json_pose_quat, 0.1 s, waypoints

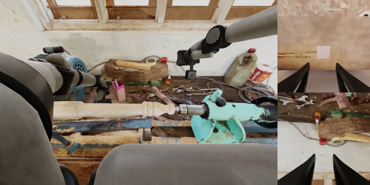R 592 -178 328, 65 5 -76, -7 100 1, 34. L 450 276 54, -12 -1 -99, -2 -100 2, 50. Base. Camera 64 59 637, 70 0 -72, 0 -100 0
{"right": {"position": [0.592, -0.178, 0.328], "rotation": [0.347, -0.034, 0.937, 0.015], "gripper": 0.034}, "left": {"position": [0.450, 0.276, 0.054], "rotation": [0.007, 0.998, -0.011, -0.062], "gripper": 0.050}, "base": [0.000, 0.000, 0.000]}

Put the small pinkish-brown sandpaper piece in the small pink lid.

{"right": {"position": [0.592, -0.179, 0.329], "rotation": [0.346, -0.040, 0.937, 0.020], "gripper": 0.036}, "left": {"position": [0.451, 0.276, 0.054], "rotation": [0.008, 0.998, -0.013, -0.064]}}
